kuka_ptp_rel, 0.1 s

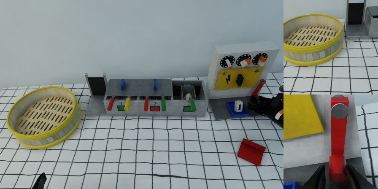R joints -16 126 -53 -30 -50 27, 501 -356 28, 92 13 -36, 4 -97 -23, 20. L joints 2 -1 0 -6 19 6, 178 292 164, 96 -2 -27, -3 -100 -2, 100. Camera 5 20 564, 71 3 -70, -1 -100 -5

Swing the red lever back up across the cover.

R: PTP_REL {A1 0.07, A2 -0.06, A3 0.09, A4 -0.77, A5 -0.53, A6 2.63}
R: GRIP(19.2)
